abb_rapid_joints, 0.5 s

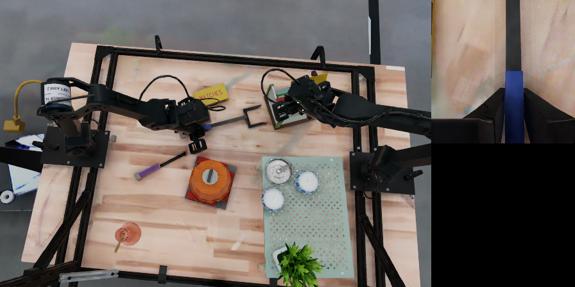R joints -24 80 45 -19 22 28, 198 -176 125, 56 32 -77, -51 86 0, 17. L joints 14 102 45 1 -3 -5, 103 85 18, 18 -50 -85, -94 -34 1, 13. Camera -200 25 1005, 25 2 -97, 9 -100 1
T_ROB_R: MoveAbsJ [-24.4,80.5,44.5,-19.2,21.8,28.5], vmax, fine, tool0;
T_ROB_R: g_MoveTo 16.9;
T_ROB_L: MoveAbsJ [13.9,102.4,44.7,1.4,-2.6,-4.5], vmax, fine, tool0;
T_ROB_L: g_MoveTo 13.0;

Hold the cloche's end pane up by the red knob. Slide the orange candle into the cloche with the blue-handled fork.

T_ROB_R: MoveAbsJ [-24.4,81.0,43.7,-17.8,21.8,28.5], vmax, fine, tool0;
T_ROB_R: g_MoveTo 5.8;
T_ROB_L: MoveAbsJ [13.9,102.5,44.6,1.5,-2.6,-4.5], vmax, fine, tool0;
T_ROB_L: g_MoveTo 0.0;
